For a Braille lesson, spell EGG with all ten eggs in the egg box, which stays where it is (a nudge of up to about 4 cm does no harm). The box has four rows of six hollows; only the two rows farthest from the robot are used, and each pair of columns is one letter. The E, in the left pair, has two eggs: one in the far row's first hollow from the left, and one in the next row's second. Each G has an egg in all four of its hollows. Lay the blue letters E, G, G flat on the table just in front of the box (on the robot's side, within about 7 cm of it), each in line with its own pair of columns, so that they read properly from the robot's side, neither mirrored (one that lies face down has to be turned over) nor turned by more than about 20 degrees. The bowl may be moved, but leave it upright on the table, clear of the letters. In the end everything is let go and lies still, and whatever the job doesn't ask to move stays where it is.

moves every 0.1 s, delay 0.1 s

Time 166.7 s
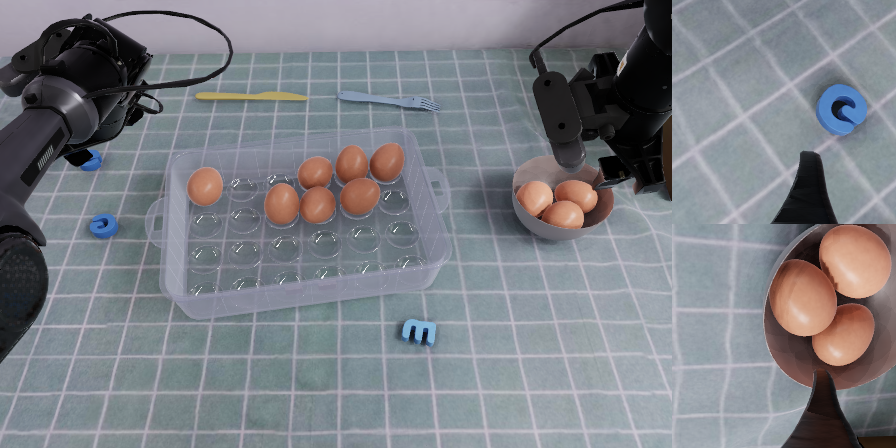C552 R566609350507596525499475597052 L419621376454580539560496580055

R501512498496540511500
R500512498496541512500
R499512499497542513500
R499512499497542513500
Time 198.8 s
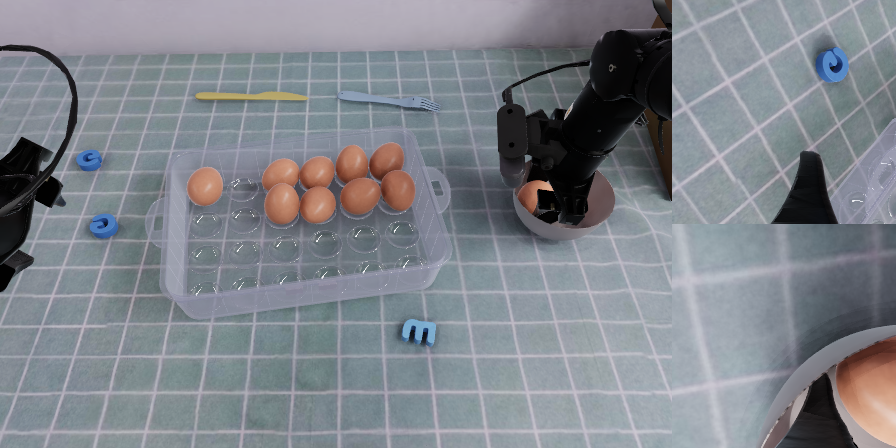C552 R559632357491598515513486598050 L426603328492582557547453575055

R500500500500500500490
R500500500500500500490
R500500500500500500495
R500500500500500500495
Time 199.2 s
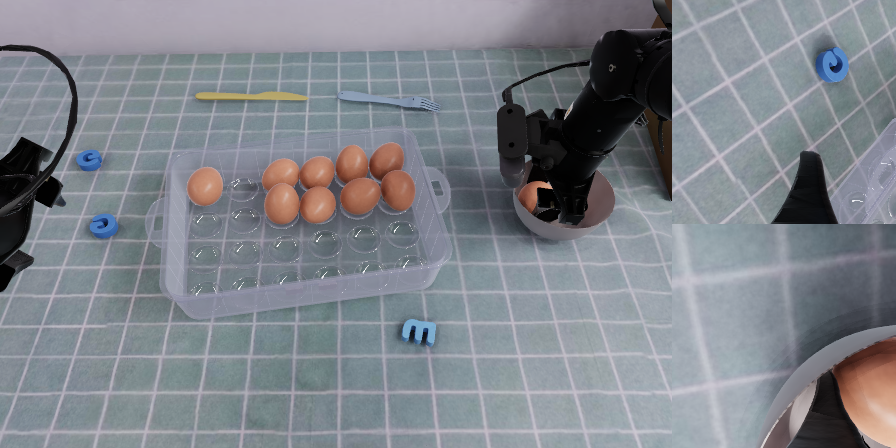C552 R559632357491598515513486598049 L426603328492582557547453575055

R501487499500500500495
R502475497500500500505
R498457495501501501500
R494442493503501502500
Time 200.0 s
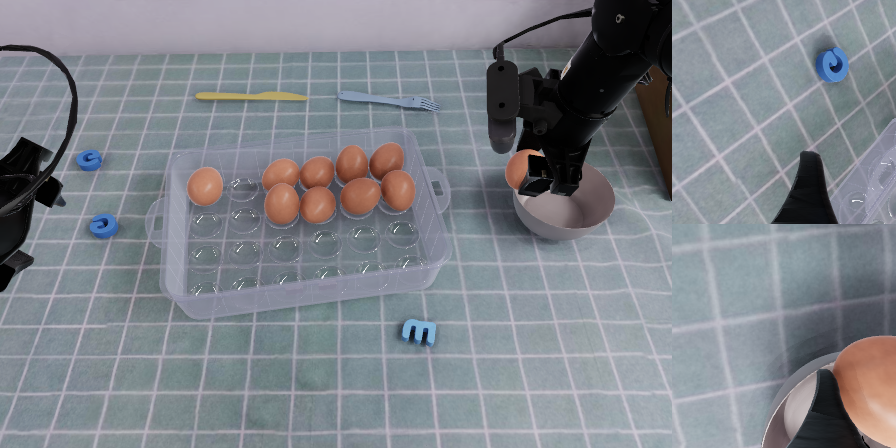C552 R548616355486597520513482598050 L426603328492582557547453575055

R420489498508502513500
R420490499509502513500
R421492500508502514500
R421494500506501515500
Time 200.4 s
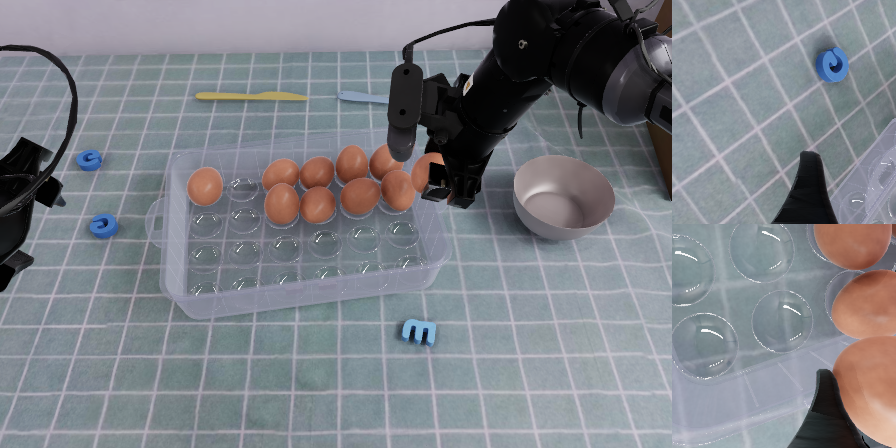C552 R517615353473592528515476596050 L426603328492582557547453575055

R421494500505501516500
R421494500505501516500
R421496499504501516500
R420498499503501517500
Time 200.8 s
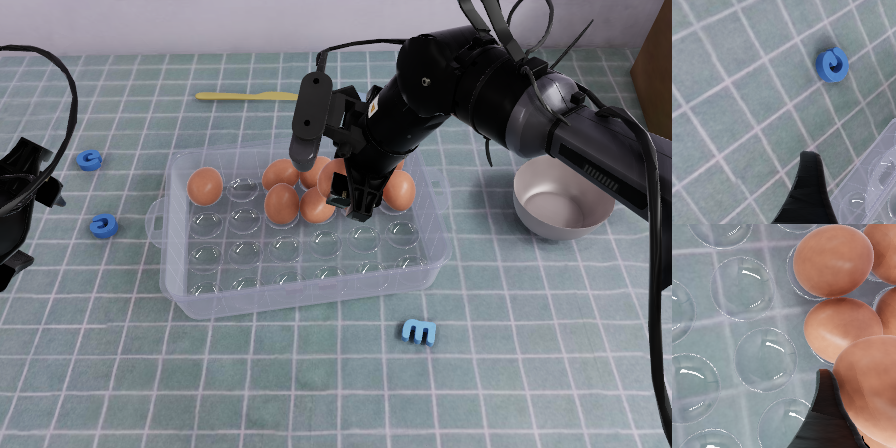C552 R491616353459585532519474595050 L426603328492582557547453575055

R431508500502500515500
R442516502501500513500
R462521505501501508500
R479523508500502505500
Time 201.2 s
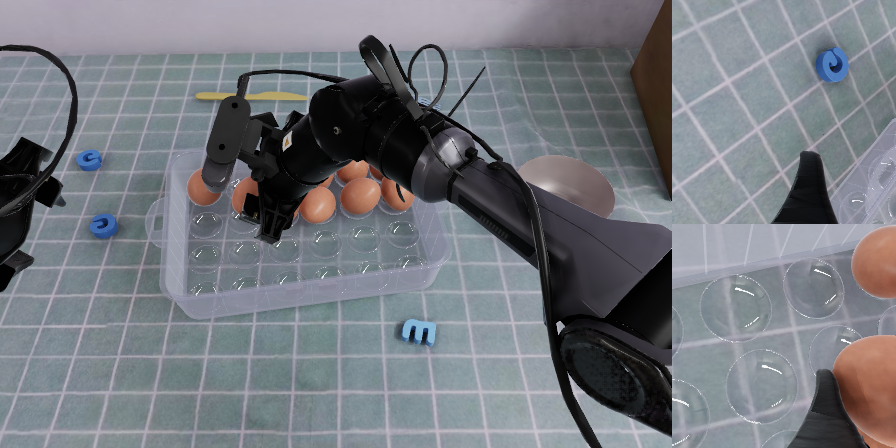C552 R469624352448579532521476595050 L426603328492582557547453575055

R490517508501502503500
R494509508502502502500
R496499507502501502500
R499496506
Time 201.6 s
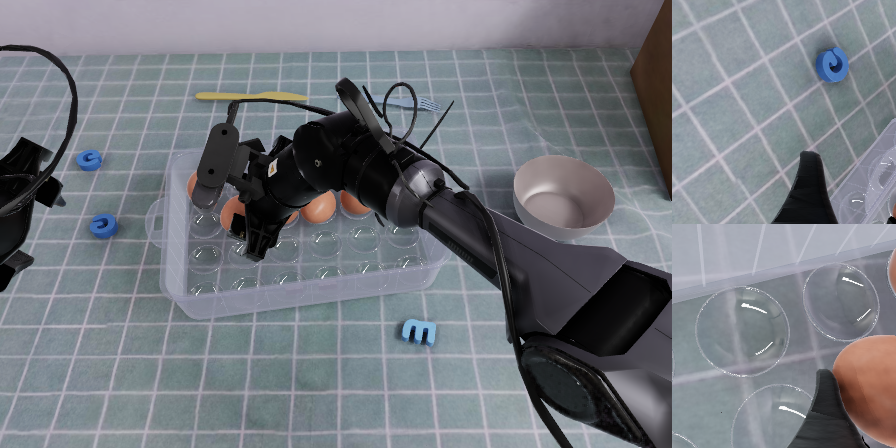C552 R467630353447578532522476594050 L426603328492582557547453575055

R500495504
R501495503
R501495502
R501495502
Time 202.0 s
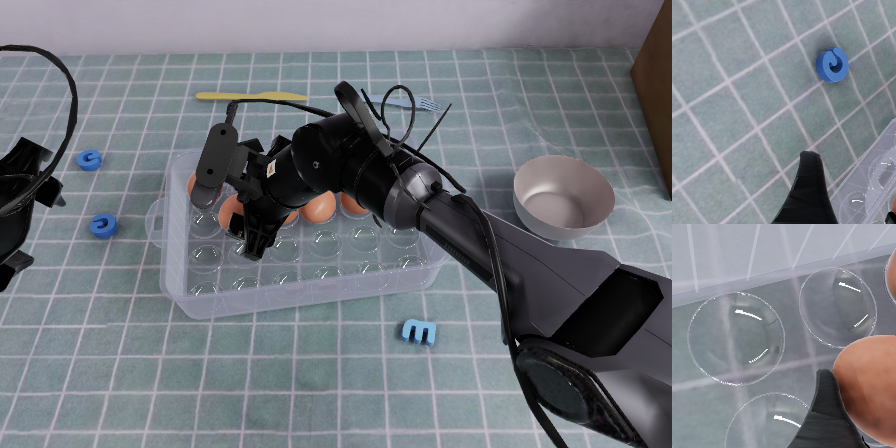C552 R467631354447578533522475594050 L426603328492582557547453575055

R501495502
R501495502
R501495502
R501495502
R501495502
R501496501
R501497501
R501498501
R501498501
R501498501
R501498501
R501498501
R501498501
R501498501
R501498501
R501498501
R501498501
R501498501
R501498501
R501498501500501500514 L496508525497502506495
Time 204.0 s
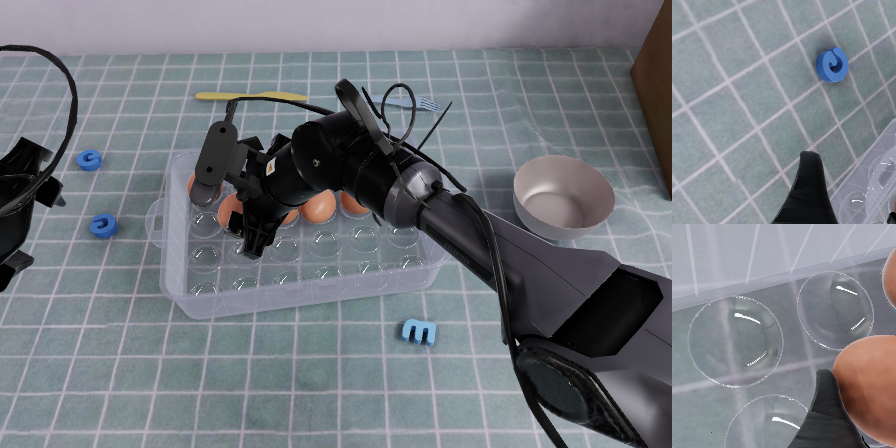C552 R467630354446578533522476594050 L426603328492582557547453575055

R501498501500501500508 L492517551493503512495
R501498501 L489522569490503518500
R501498501 L488522573490502521500
R504485499 L488521573490500523500
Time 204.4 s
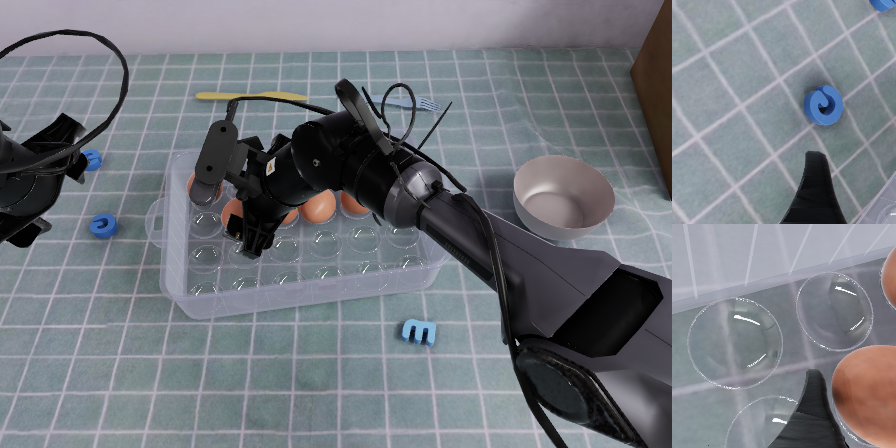C552 R467630354446578533523476594058 L423611348481585549556469577050

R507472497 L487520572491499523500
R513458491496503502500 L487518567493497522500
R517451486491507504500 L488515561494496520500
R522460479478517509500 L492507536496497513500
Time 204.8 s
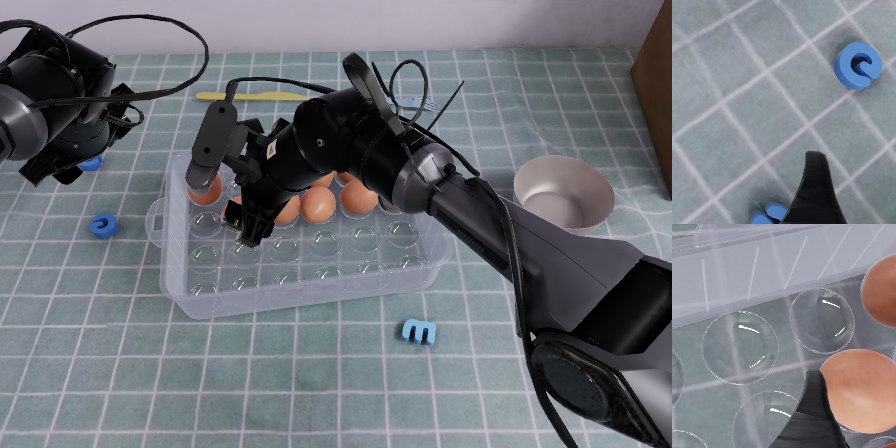C552 R469618351446578532526479594058 L420621373460582541560490579050

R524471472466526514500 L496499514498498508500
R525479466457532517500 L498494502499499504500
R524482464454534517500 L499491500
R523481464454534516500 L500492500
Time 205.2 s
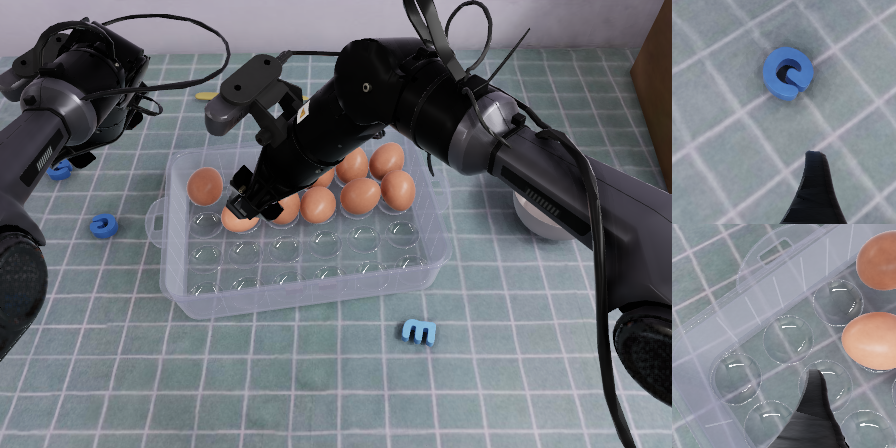C552 R476608342441579519556522580058 L419623377455581538559495580050

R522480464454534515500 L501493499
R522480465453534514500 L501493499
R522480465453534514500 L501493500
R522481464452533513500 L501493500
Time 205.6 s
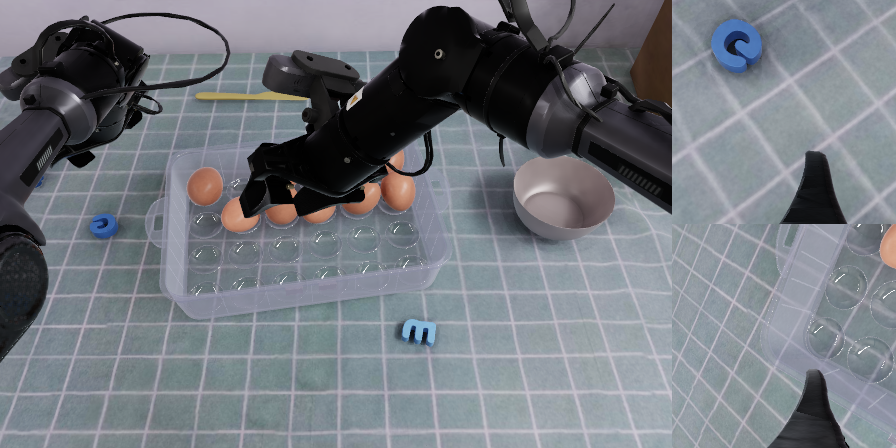C552 R483601330434575506573562530058 L419622377455581538559495580050

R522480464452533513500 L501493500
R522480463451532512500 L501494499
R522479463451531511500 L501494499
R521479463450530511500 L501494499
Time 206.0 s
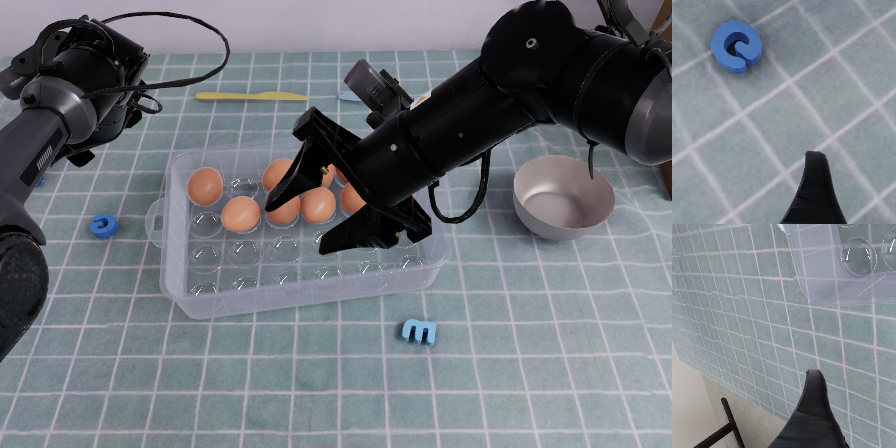C552 R490593319424565497562571466058 L419622377455581538559495580050

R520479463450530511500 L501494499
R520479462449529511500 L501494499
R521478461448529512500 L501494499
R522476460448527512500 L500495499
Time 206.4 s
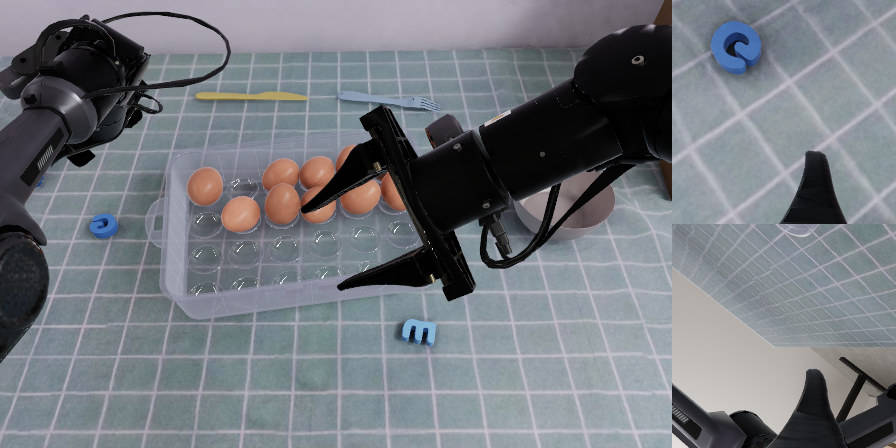C552 R497586307415552493533543416058 L419622377455581538560495580050

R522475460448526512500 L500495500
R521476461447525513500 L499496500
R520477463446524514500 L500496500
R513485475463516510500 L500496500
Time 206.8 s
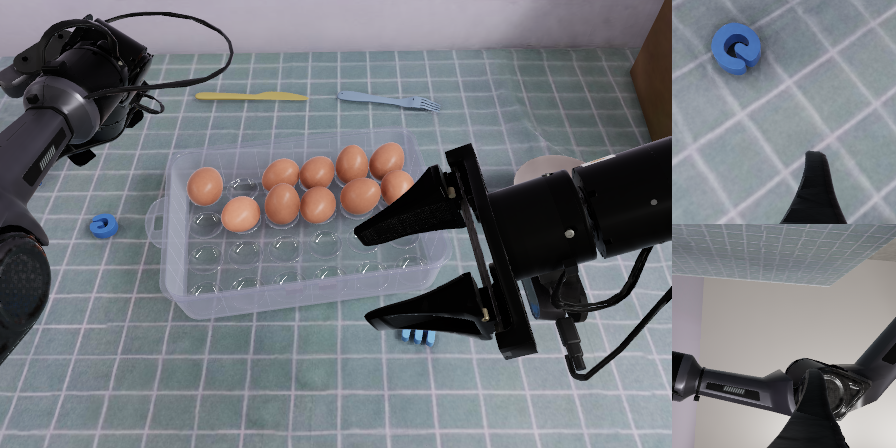C552 R504577294407536496500491400058 L419622377454580538560496580050

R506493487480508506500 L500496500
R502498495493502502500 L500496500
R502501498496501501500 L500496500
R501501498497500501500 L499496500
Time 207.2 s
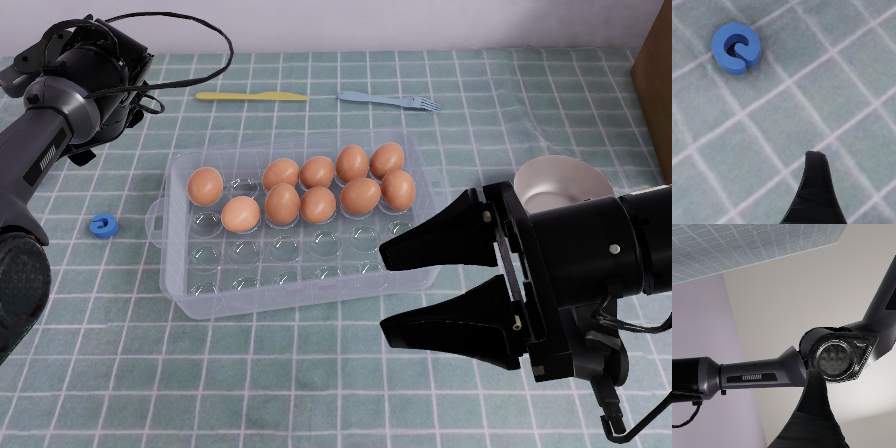C552 R505575292405532498494476403058 L419622377454580538560496580050

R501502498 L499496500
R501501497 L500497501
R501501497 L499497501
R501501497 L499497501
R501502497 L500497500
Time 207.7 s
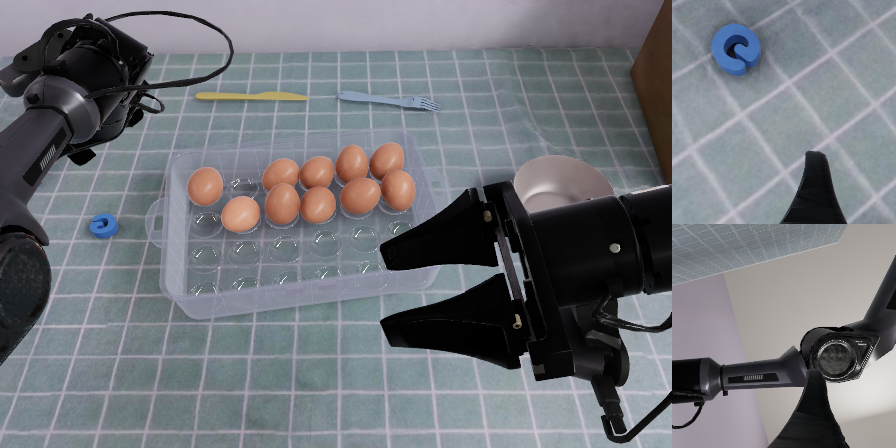C552 R505575292405531498494476403058 L419622377454580538560496580050

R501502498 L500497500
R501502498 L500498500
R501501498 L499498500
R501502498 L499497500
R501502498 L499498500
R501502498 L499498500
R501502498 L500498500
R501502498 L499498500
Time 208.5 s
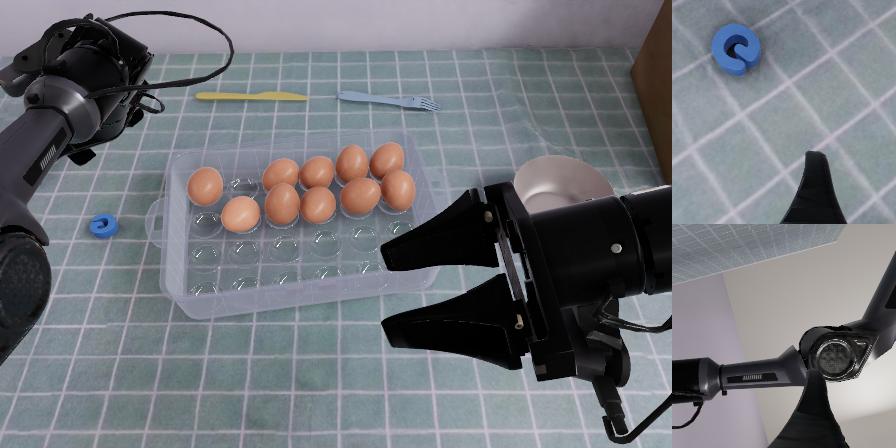C552 R505575291405531498494475403058 L419622377454580538560496580050

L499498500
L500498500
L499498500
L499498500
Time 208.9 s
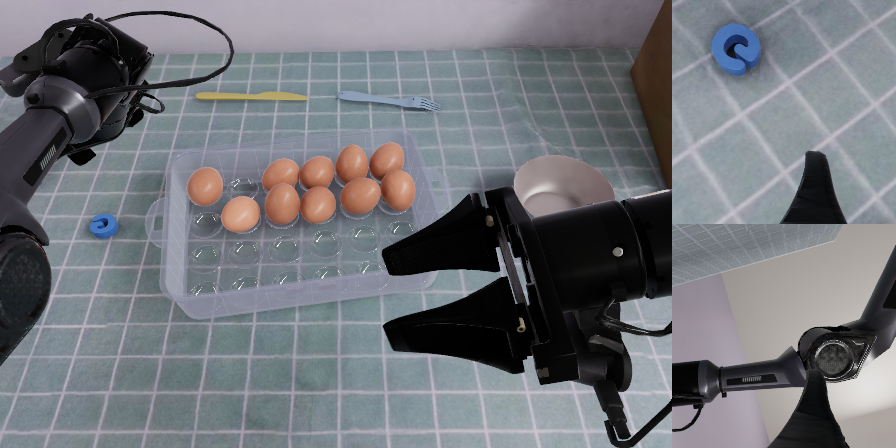C552 R505575291405531497494474404058 L419622377454580538560496580050

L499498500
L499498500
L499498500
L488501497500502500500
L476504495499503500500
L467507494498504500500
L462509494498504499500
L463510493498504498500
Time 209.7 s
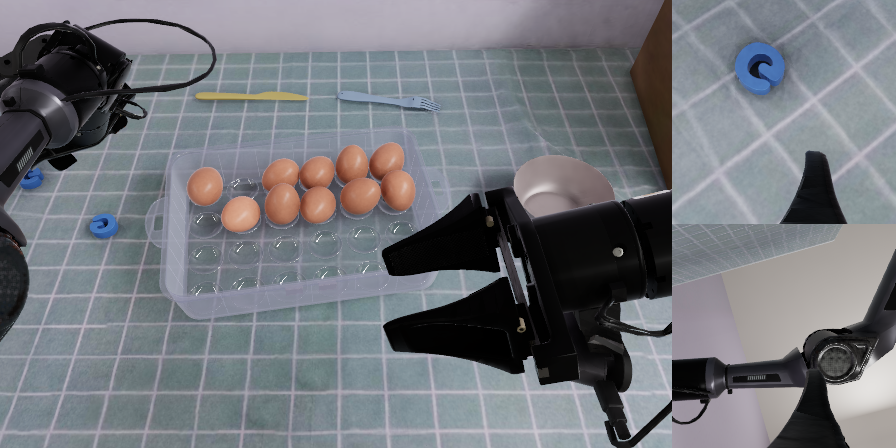C552 R505575291405531497494474404058 L410623375454581538562499578050

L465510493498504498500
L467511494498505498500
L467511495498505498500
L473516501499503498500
